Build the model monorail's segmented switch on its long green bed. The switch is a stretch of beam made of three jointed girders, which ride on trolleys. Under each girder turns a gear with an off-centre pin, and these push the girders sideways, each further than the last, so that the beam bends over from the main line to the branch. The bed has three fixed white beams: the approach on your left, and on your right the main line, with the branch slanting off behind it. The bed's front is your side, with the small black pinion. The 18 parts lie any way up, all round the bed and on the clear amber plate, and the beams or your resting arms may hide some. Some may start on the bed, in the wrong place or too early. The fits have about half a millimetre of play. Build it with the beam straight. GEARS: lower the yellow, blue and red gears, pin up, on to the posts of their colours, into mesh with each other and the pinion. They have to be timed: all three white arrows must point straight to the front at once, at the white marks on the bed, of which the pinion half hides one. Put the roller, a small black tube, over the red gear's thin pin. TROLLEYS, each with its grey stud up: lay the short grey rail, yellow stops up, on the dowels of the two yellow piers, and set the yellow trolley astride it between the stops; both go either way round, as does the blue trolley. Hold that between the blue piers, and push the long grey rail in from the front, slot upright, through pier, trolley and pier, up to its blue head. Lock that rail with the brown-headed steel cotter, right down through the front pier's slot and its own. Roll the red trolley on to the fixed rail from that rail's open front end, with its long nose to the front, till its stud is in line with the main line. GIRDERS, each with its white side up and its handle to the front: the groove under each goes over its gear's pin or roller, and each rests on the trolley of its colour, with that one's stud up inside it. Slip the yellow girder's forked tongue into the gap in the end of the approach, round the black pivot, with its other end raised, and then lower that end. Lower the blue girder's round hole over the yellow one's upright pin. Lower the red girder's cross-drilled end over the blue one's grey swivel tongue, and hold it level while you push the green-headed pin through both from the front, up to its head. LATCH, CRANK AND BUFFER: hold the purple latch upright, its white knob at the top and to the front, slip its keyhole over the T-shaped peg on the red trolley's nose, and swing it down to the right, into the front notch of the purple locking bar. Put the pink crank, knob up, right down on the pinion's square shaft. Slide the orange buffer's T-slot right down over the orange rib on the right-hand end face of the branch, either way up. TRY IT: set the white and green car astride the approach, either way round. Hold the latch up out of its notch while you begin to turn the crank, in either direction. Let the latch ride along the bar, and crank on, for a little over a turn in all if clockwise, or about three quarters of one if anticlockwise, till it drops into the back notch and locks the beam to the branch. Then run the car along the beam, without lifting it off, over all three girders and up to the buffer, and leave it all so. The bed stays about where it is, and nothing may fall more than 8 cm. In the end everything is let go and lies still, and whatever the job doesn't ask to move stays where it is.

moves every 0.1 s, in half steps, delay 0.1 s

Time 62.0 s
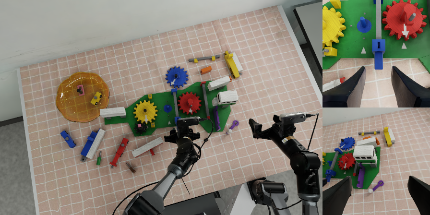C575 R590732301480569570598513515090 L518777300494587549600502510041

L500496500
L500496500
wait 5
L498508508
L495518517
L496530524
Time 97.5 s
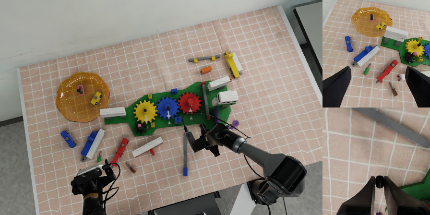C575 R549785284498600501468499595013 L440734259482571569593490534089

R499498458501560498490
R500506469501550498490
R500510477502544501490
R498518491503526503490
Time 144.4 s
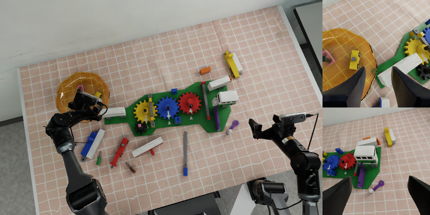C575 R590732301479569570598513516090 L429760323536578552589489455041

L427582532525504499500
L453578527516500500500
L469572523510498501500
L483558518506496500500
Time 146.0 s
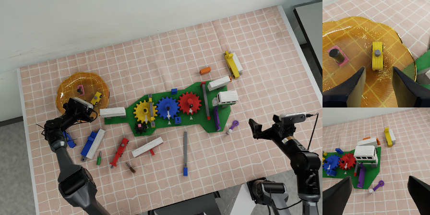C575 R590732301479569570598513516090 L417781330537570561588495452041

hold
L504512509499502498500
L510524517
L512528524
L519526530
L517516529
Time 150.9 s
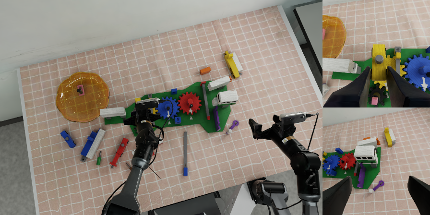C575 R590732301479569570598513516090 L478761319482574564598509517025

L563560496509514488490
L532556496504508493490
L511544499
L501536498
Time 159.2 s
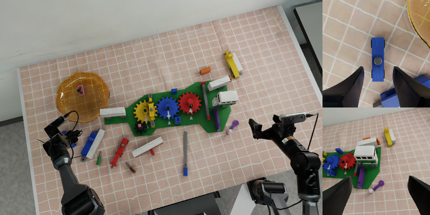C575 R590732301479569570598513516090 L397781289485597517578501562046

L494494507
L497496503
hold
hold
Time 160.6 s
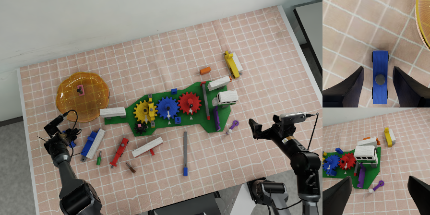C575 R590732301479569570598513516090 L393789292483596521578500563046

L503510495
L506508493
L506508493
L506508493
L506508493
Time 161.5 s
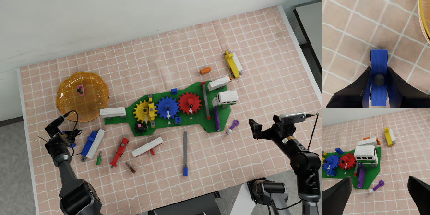C575 R590732301479569570598513516090 L393790292483596520578500563022

L500500500499500502479
L500500500500500500479
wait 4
L500472500
L500444500
L531414517500510500490
L560390537502520501490
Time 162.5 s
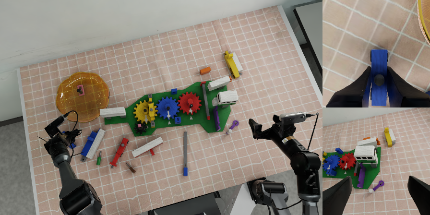C575 R590732301479569570598513516090 L394786291484597519578500563022

L595380548502532501490
L619382549500538500490
L636392543498542499490
L643400537499544498490
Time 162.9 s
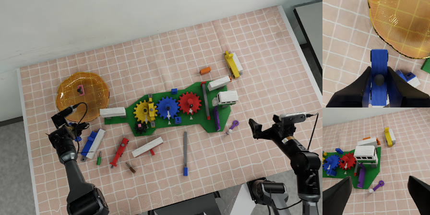C575 R590732301479569570598513516090 L411769299488597522588500547022

L651416533501548498490
L656428530501550498490
L662444527501552498490
L667456525501552498490
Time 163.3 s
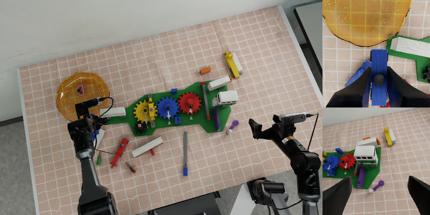C575 R590732301479569570598513516090 L432760304494597523597500525022

L669468517501552498490
L671474511502554499490
L672478499502554499490
L672478493502554499490
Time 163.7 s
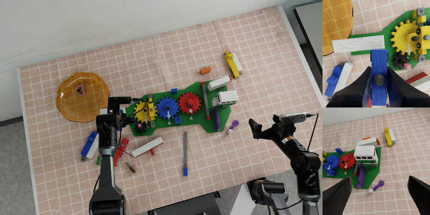C575 R590732301479569570598513516090 L462758307502597523600500491022

L671478480502554499490
L667480471502554499490
L666484460502554499490
L664486453503554497490
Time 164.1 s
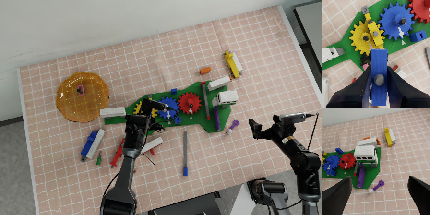C575 R590732301479569570598513516090 L486758304507597521594501465022

L662496446501552496490
L658506443501552496490
L652526442503550497490
L648546443503550497490
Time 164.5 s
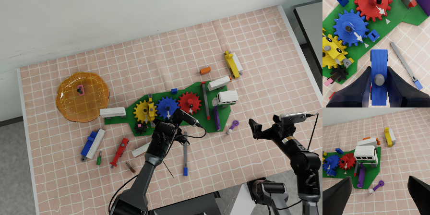C575 R590732301479569570598513516090 L515760294515597518577501436022

L636566441503546497490
L625578443501542498490
L608578446501534498490
L595574449501530496490
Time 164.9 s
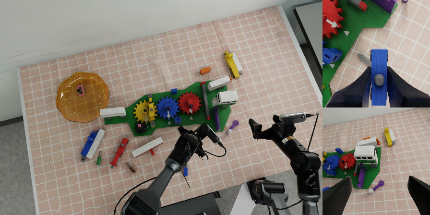C575 R590732301479569570598513516090 L533771286518597515561501421022

L574564456501524496490
L560556462501520496490
L539546477501512496490
L524540488501508496490
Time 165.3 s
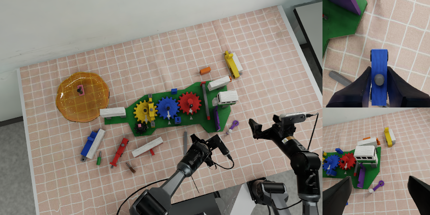C575 R590732301479569570598513516090 L544783279521597513550501413022

L514522495
L509508496
L509498496
L509494496
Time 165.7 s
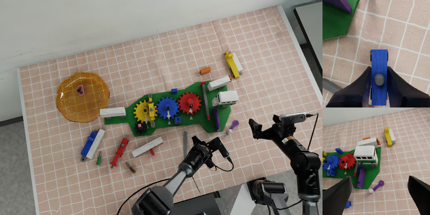C575 R590732301479569570598513516090 L545787279521597513548501412022

L509494496
L509494496
L509494496
L507496498
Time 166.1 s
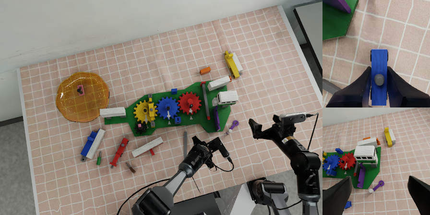C575 R590732301479569570598513516090 L545787278522597512548501412022

L504496501
L501496502
L501496502
hold
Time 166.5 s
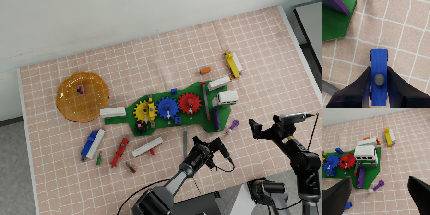C575 R590732301479569570598513516090 L546787278522597512547500412022

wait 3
L498504499
L498510499
L498514499
L498516499
L498520501
L498522499
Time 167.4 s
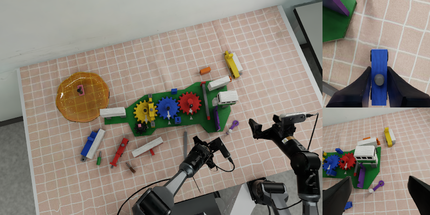C575 R590732301479569570598513516090 L546787278523597512547500412022

L496518499
L496514499
L496510499
L496510499
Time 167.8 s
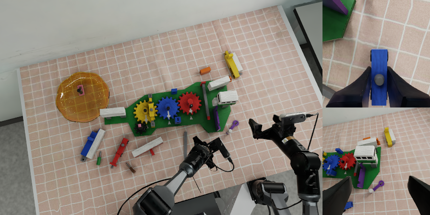C575 R590732301479569570598513516090 L547789278523597512547500412022

L496510499
L498508499
L498504499
hold
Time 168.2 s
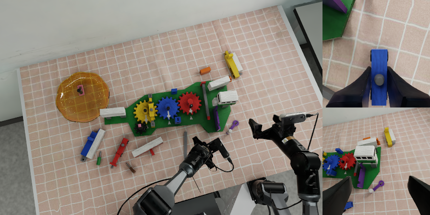C575 R590732301479569570598513516090 L546790278523597513547500412022

hold
L498502499499500502526
L498502499499500502526
L498502499500498500520
hold
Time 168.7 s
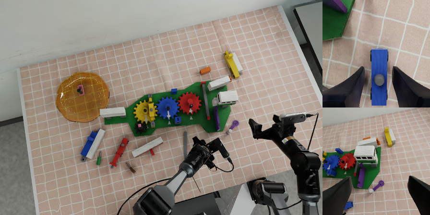C575 R590732301479569570598513516090 L546790278523597512547500412045

L492474498
L486446498
L462422508501492498500
L440408523503484495500
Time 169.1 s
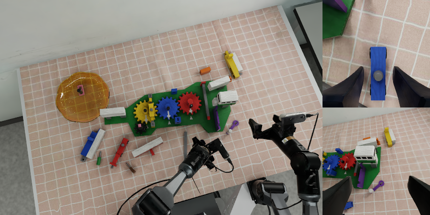C575 R590732301479569570598513516090 L545787277523597512547500412046

R470502504502490507510 L407408543504472493540
R439504510505482514510 L386414554505464491540
R397508512506472522505 L372420550505458489528
R371510511506466531500 L368422543508456488509
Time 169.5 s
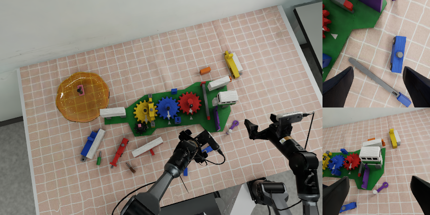C575 R584731301473566570596516522099 L531773285524595519559501420084

R352520502501466535500 L367424532508456488500
R343524491498466537500 L365424526510456486500
R342534480499474535500 L363426515510454486500
R346542473501482534500 L362426506512454487500
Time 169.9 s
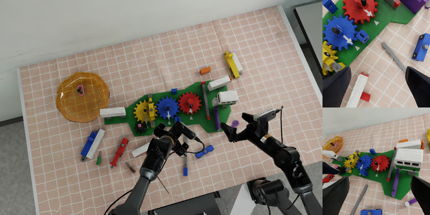C575 R560735300447558562584534542099 L508761290524592530577500437089

R375552472506496522500 L361428493512452487500
R402558473511506513500 L361430485514450487500
R435582456509512496500 L363436471516450488500
R459600437506514485500 L363438461516448488500
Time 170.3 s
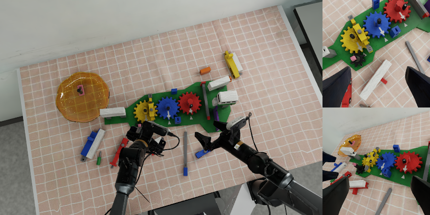C575 R538745293436550559577542548099 L485750290520588543592499460089

R495620428503512468500 L367442447518448488500
R518626426501508459500 L369444440520446489500
R540616438502504455500 L381450428521446491500
R550606447504502455500 L390456423521446491500
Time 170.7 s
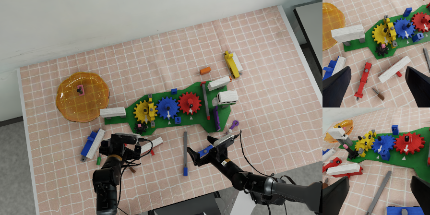C575 R535764281447558562585529545099 L462741281509582556599497489089

R553590465505500458500 L407464423521450493500
R552576477504500462500 L420470427520454495500
R543560487502500469500 L437476433518460496500
R535548493503498474500 L448480440516464496500
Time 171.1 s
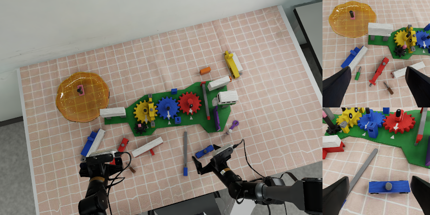C575 R543778274461567563589509545099 L446736268494576565599494516089

R523530498502498484500 L463484453513470497500
R513516499501498490500 L473488462511476497500
R506508500 L486492475507486498500
R504506499 L493494488504492499500
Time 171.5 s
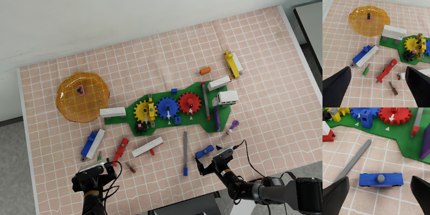C575 R547782274466570563589502546099 L439734260483571568594492533089

R504506499 L499496496
R504506499 L501496496
R504506499 L501496498
R502504499 L501494498
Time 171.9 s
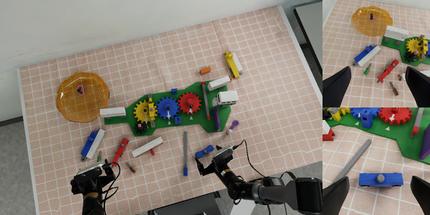C575 R547782274466570563589501546099 L439734260482571568594492533089

R502504499 L502496499
hold
hold
hold
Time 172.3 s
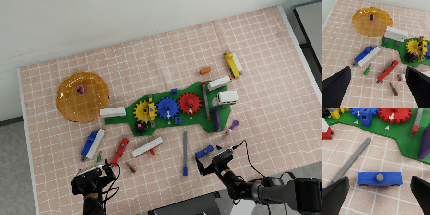C575 R547783274467570563589500546099 L439733259482570569594491534089

hold
R495510511503502503500
R490520522505504503500
R484524529505504505500
R481522532505502505500
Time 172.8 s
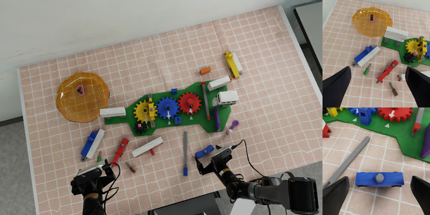C575 R547786275468570564589499546099 L440733259482570569594491534089

R482516528
R483510524
R485502519
R485498517
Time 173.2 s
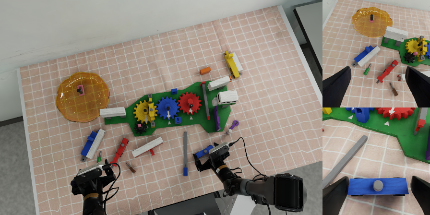C575 R546790278468570564589499545099 L440733259482570569594491534089

R486494513
R487492511
R489490509
R489490509
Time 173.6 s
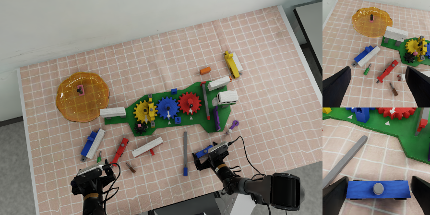C575 R545791279468570564589499546099 L440733259482571569594491534089

R490490508
R490490508
R492492506503500503460
R497496505501500502460
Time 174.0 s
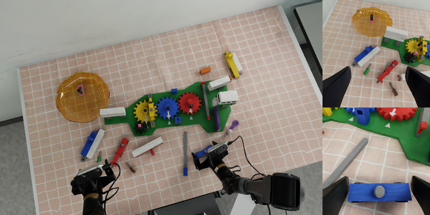C575 R544790280467569565589500545085 L440733259482571569594491534089

R498498501500500500460
R499498502500500500460
R500500500500500500460
R500500500500500500460
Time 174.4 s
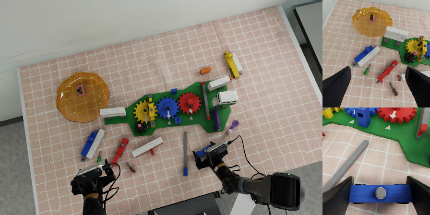C575 R544790280467568565589500545082 L440733259482571569594491534089

hold
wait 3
R501482498 L520516512491504494460
R499464498 L542532522485508486460
R483452510492492498490 L570552531476510481468
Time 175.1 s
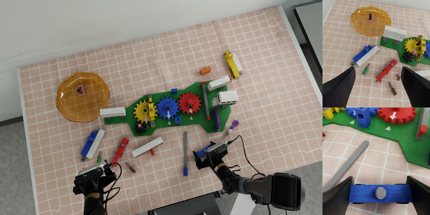C575 R544789281467568566589499545082 L442734260484572568594490532065

R466454518485484496490 L589566539466512478487
R448464523473466499490 L608574538463512484500
R438472523466454501490 L620578532461510490500
R445476510459446507490 L629576522467510499500
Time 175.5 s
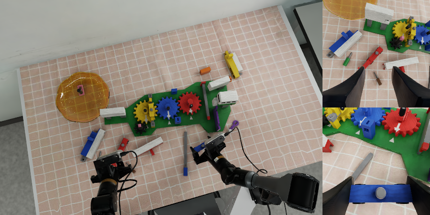C575 R538781286461575553584505554082 L461747266500585552596485525043

R452474495458440511490 L633572515471510507500
R479464494461440512490 L635566506480510511500
R500454500470440511490 L635564497488510515500
R530452510479442507490 L635566485496510515500
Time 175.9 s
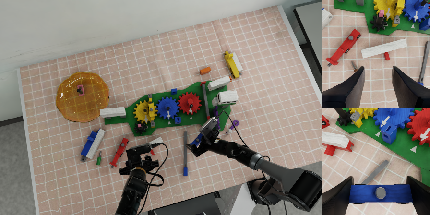C575 R534776289445580523565524572083 L485759267499592539598493519043

R552454516489446503490 L632566478502512515500
R565462513494454500490 L626566470509512513500
R566470510496460499490 L621564465512514509500
R555478503496470499490 L606560460514516504500
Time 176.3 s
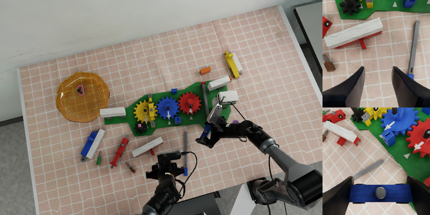C575 R544768295441580507546527585083 L506770261494591541599502510043

R544482497496476499490 L593558457512516501500
R523490490496484499490 L571552459510514501500
R509494488496490501490 L557548459508514502500
R501498488496492501490 L540540467504510501500
